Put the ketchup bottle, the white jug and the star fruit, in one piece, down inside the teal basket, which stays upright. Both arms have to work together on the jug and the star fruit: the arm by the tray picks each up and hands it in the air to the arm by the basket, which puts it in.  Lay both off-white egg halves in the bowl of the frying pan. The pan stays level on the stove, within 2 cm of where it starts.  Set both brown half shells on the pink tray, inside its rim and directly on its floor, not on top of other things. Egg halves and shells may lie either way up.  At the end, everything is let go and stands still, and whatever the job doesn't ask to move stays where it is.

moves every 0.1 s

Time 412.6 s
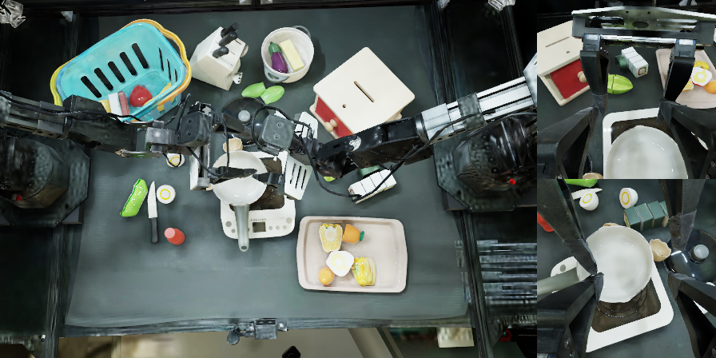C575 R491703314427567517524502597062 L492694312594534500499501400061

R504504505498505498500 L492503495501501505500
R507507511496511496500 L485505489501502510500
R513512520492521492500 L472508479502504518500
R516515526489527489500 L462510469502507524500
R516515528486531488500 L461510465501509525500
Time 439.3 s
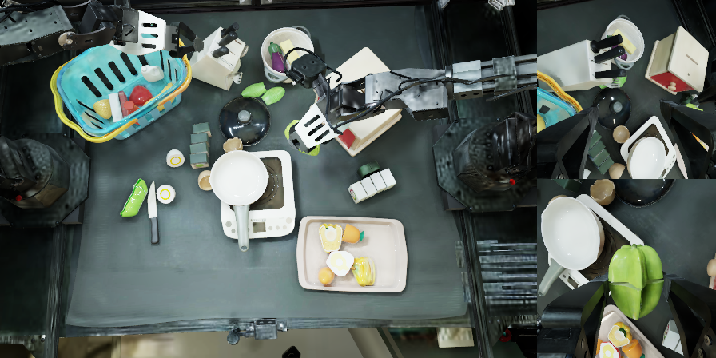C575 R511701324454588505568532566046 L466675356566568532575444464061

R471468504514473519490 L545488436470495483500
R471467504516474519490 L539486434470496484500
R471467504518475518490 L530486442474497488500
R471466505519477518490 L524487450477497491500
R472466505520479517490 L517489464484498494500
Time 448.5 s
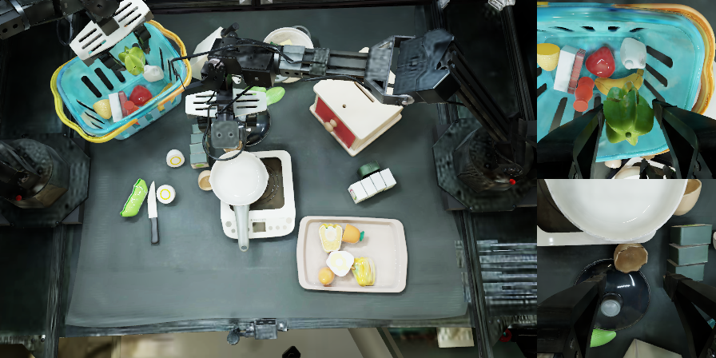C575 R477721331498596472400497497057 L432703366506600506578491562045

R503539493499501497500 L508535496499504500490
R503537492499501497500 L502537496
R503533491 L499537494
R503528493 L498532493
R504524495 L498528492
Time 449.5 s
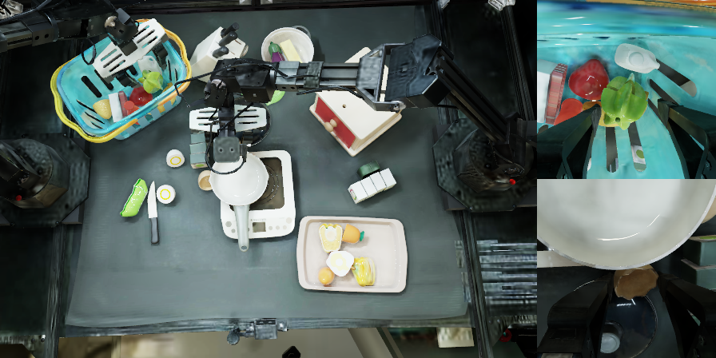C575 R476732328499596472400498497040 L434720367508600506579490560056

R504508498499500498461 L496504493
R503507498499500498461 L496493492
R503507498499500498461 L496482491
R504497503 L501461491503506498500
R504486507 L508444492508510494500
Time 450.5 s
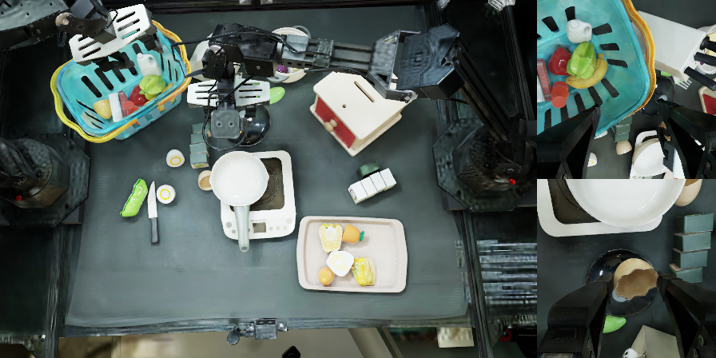C575 R480713333501596473400502503040 L442687359531591526592464517056

R535480472506526493490 L523453469519533490500
R546491455508529492490 L519467458517534493500
R552497446509529492490 L515478451515535495500
R555499444509527495490 L510494445513536498500
R555500446509526498490 L505508443512537501500
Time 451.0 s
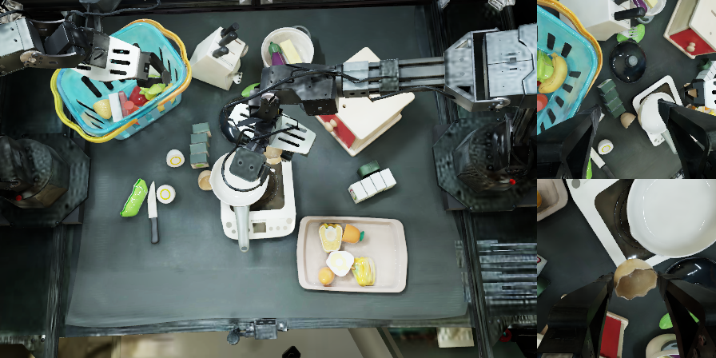C575 R501707314499599485412507548040 L450675339552582524582459460056

R555504447508524501490 L500523446511537505500
R555508448507522503490 L496533450511536508500
R555513447505519504490 L491546455510535512500
R555517448504517505490 L488555459509534515500
R554520448501514506490 L486558463508533517500
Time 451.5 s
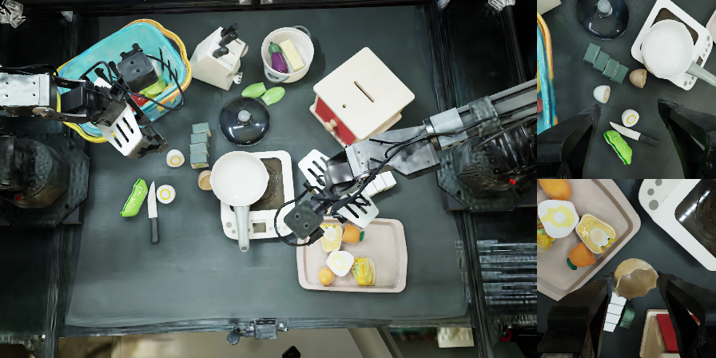C575 R525708290487599494434496575040 L448692319547588508553480417056

R554522448499512507490 L485559464508533518500
R552523450497509506490 L486554467507531518500
R550522452496507506490 L486551469506530518500
R543521460495505504490 L487543474505525516500
R535518466495503503490 L489536479504520513500
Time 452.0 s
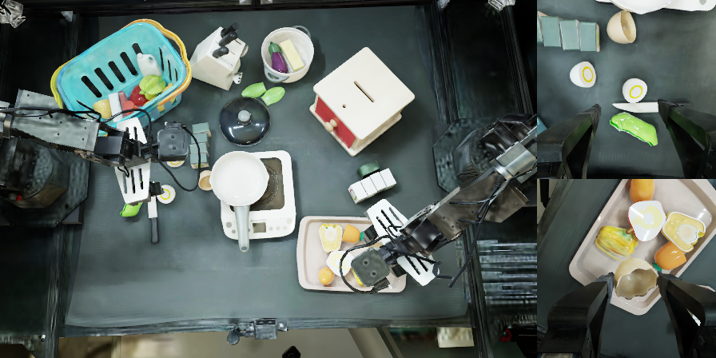C575 R548713268476596487446498584040 L444713306525597501515497401056

R524515478497502502490 L491526485503515509500
R518514486499501501490 L493519489502510507500
R509512494 L494511493501506504500
R504510499 L496506496500503502500
R501509502 L497503497
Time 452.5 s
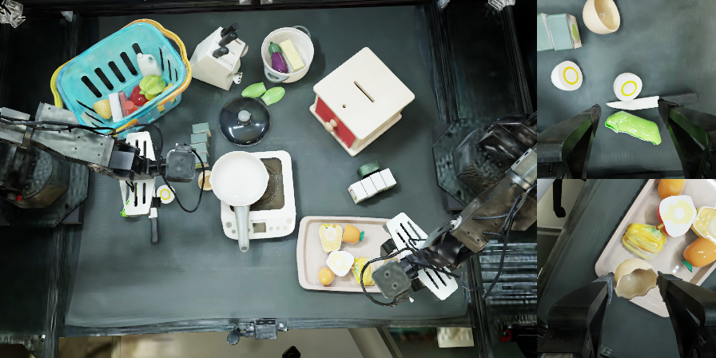C575 R553715262473595483447500585040 L442718303518598501504500400056

R501509503 L497503497
R502510503 L497503498
R502510503 L497502498
R501508502 L497502498
R501505501 L498501499
R501503501
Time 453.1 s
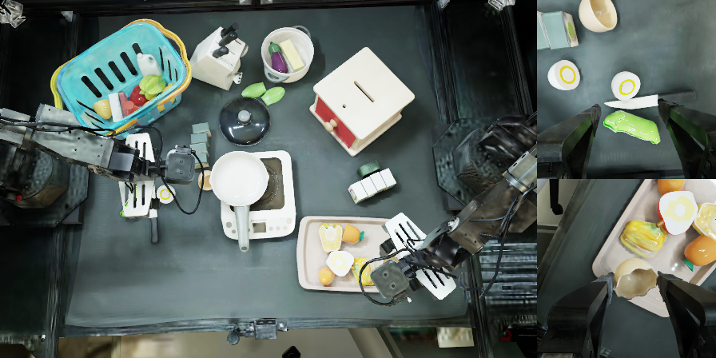C575 R553717263474595485447499585040 L442719302517599500503500400056

R501502501
hold
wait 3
R503508503 L500507501
R506516506 L499515502
R506524507 L500522502
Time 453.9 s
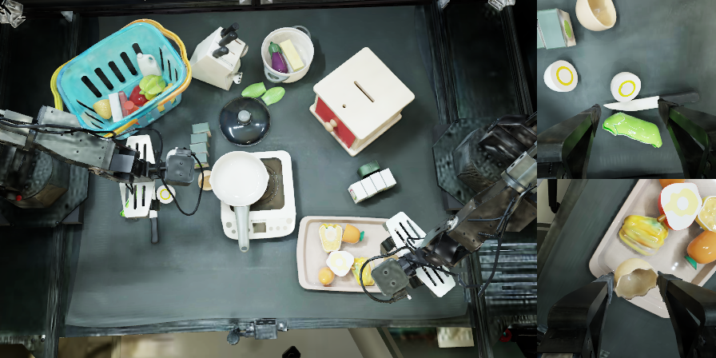C575 R555721264474595485447499585040 L442722302517598500503499400056

R504527505 L502523502
R502525503 L503524502
R501522502 L503524502
R500516502 L503521502
R500512502 L503519503
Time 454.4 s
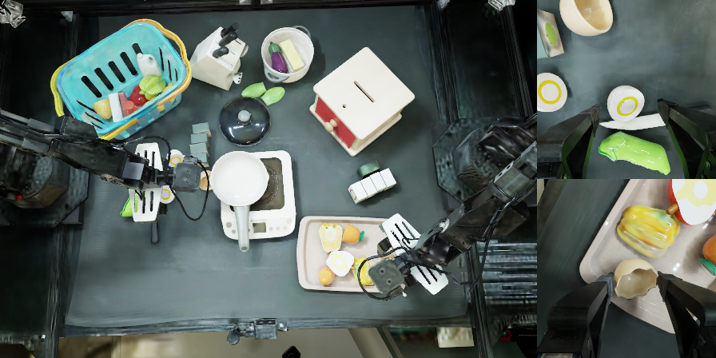C575 R555730265474595485447499585041 L443731302518598500501500400056

R499507502500500500514 L502514503
R499503502500501500513 L501511503
R500501502500501500510 L500507503
L499504503
R503490503 L499501503500498500460
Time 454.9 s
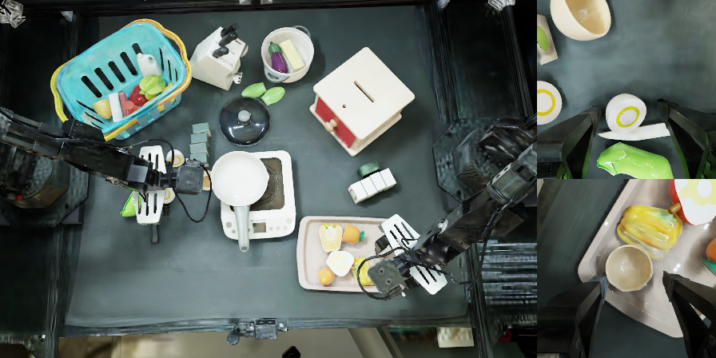C575 R556731265474595485447499585052 L444735302518598500501500400049

R505479505 L500500503500498500460
R507465505 L499500503500498501460
R509458505 L500500503500498500466
R505458506 L500500503500498500466
R501462508498501502500 L501499503500498500466
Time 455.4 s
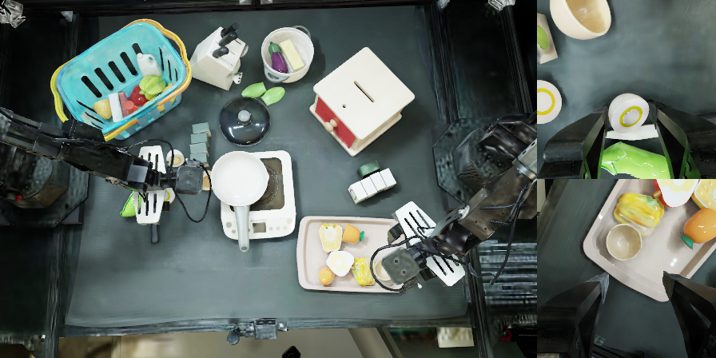C575 R559718269474596486447498585052 L443735302517598500501500400035

R497463527496507504500 L501499503
R494462544495512506500 L500499503
R494464560496518507510 L500489501
R496468566497522506510 L500479500
R497469568498524506505 L502460496
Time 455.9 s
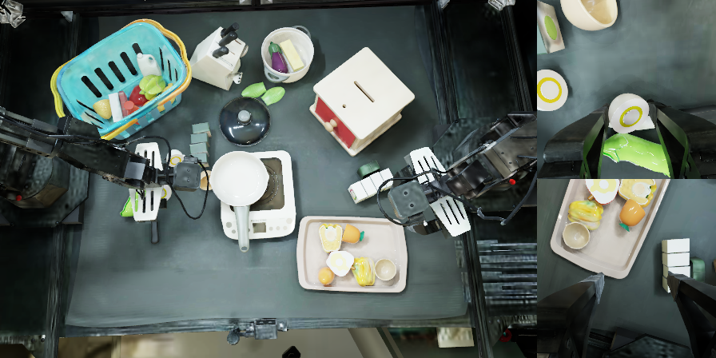C575 R556701291462591487468500595061 L442731303515599501503500400035

R497470569499526505500 L504445493
R498471566500526503500 L511443493
R497470563500525501500 L517448494500503498490
R495471553500521501500 L537465499500506498490
R495474545500518500500 L553479503500509498490
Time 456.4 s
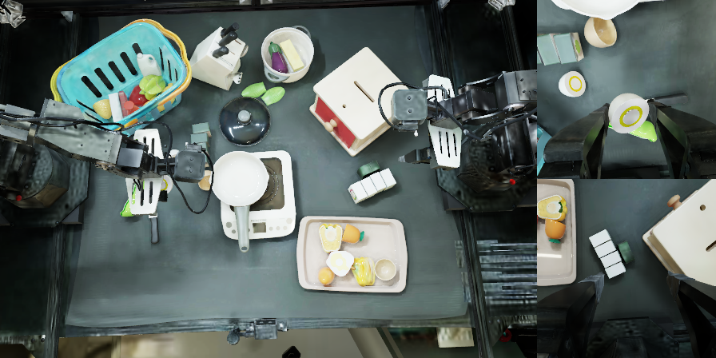C575 R555690319457590504504498600061 L449712302516599500499500400035

R496480531499513500500 L563490508499509499490
R496484522499509500500 L565495510499509499490
R496490512499504500500 L558496508499508499490
R496494505 L551496506499507498490
R496496501 L538495504499505498490
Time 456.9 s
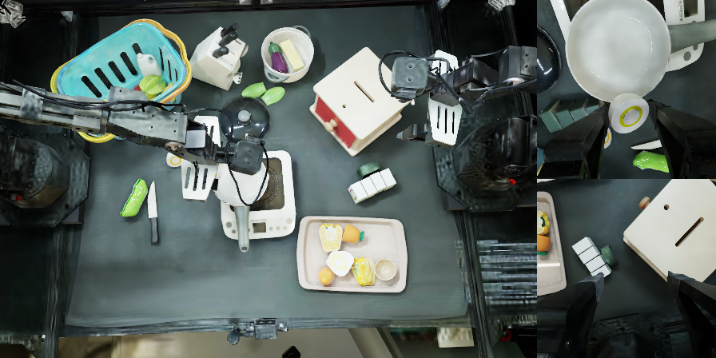C575 R555686326458590507514499599061 L472712307515599498488499401035

R496496500 L529495503500503498490
R496496500 L518495500
R496496501 L511494499
R497497501 L507494499
R498498501 L507493499500502498490
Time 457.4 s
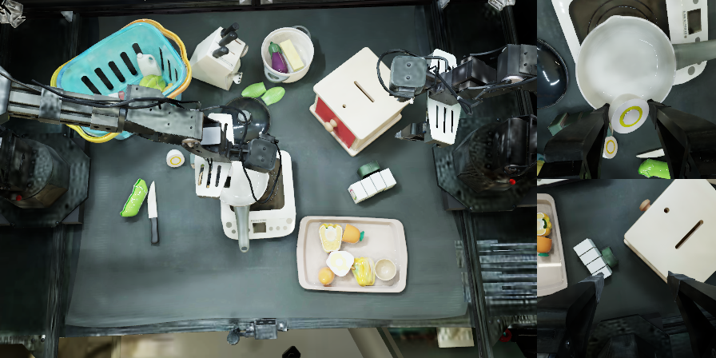C575 R554685326458590507514499599061 L476712308515599497487500401035

L506494499
L506493499
L504495499
L503497499
L502498499
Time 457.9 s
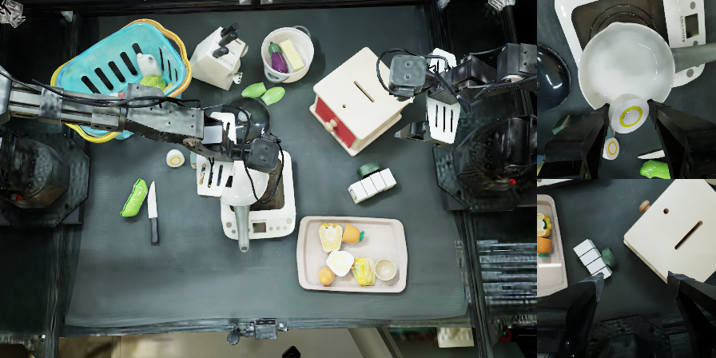C575 R554685326458590507514499599061 L477711308516599497485500401035

hold
hold
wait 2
L501507499
L502515499
L501523499
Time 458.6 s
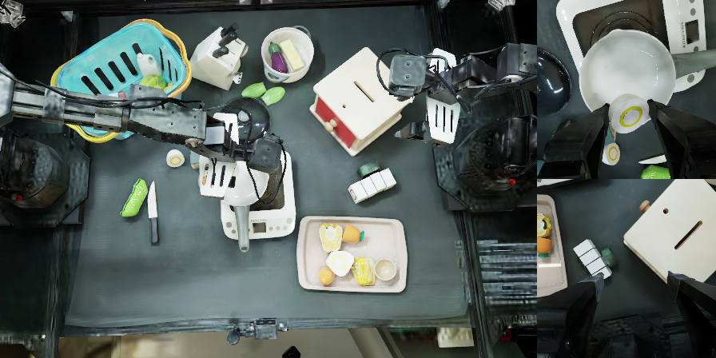C575 R554685326458590507514499599061 L479713308518598497485500401035

L498528499
L495527500
L494524500
L494519500
L494516500
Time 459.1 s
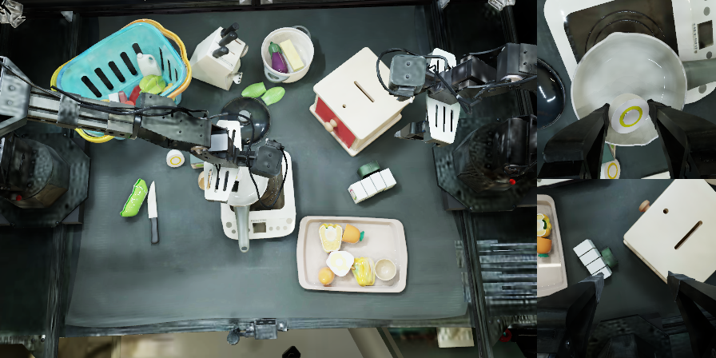C575 R554685326458590507514499599061 L480720308518598497485500401035

L494512500500500502514
L494509500500500502513
L493507500500500502510
L493507500
L490495501
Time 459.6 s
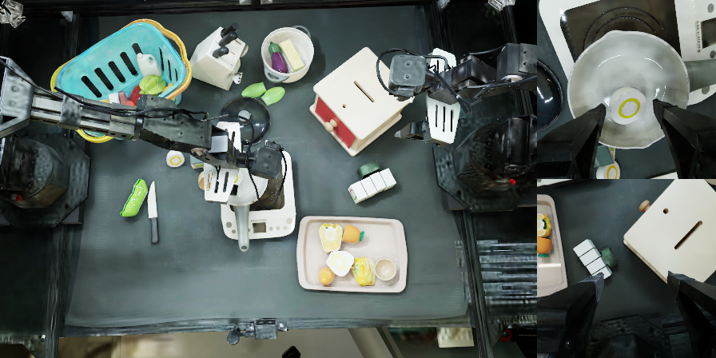C575 R554685326458590507514499599061 L479722308517598497485500401046

L489481502
L473471510503505502513
L458466518505509503513
L442479526507512505507
L436493530508513505500
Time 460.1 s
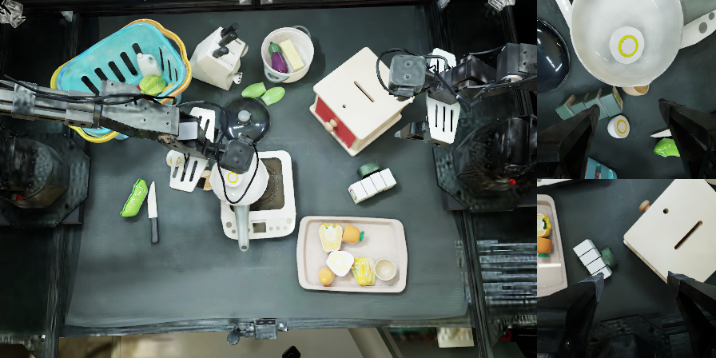C575 R554685326458590507514499599061 L463713313512599501472505404059

L442506528508512505500
L451512523508512505500
L468516515507510505500
L482516508506508504500
L492511504503505503500
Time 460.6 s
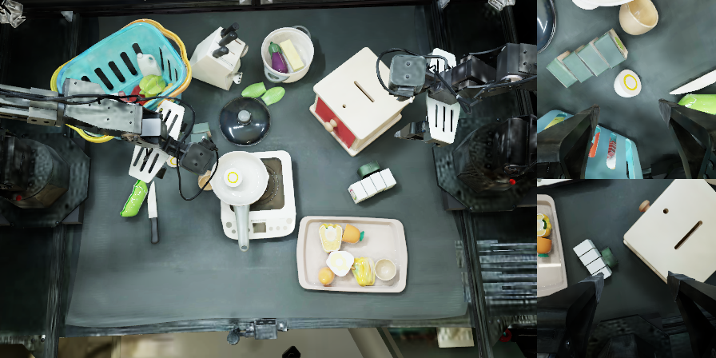C575 R554685326458590507514499599061 L447717321507599510457511410059

L496506501502503502500
L496505500
L496504499
L497504498
L497504498
